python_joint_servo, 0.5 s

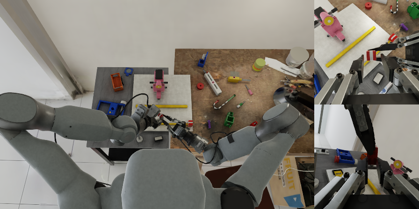R joints -152 -49 53 116 24 37 64, 397 -3 170, 64 77 -1, 72 -59 37, 18. L joints -67 -54 110 -136 -129 2 -31, 388 10 194, 45 -41 -80, -64 -76 3, 32. Camera -7 4 1229, 40 2 -91, 1 -100 -1
right.servo_j([-2.658, -0.853, 0.918, 2.033, 0.418, 0.645, 1.114])
right.gripper.move(0.018)
left.servo_j([-1.168, -0.946, 1.923, -2.371, -2.249, 0.033, -0.544])
left.gripper.move(0.032)

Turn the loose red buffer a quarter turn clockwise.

right.gripper.move(0.000)
left.servo_j([-1.145, -0.967, 1.918, -2.350, -2.242, 0.020, -0.546])
